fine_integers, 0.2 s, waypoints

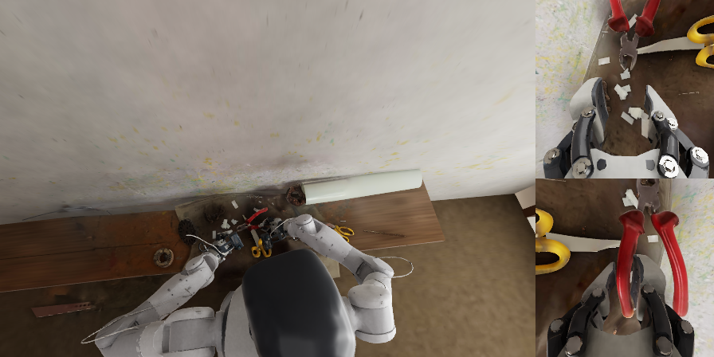R 383 41 114, 25 78 -57, 75 21 62, 17. L 341 184 164, 64 -45 -62, -76 -38 -52, 44. Camera 66 23 1395, 40 -3 -91, -11 -99 -2
38304,4076,11432,-12904,-22979,-13467,1690,34083,18388,16369,-21882,17188,-13546,4391

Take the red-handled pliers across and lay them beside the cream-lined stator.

38346,4050,11441,-12914,-22978,-13478,0,34278,17492,16193,-21404,17636,-13590,4434
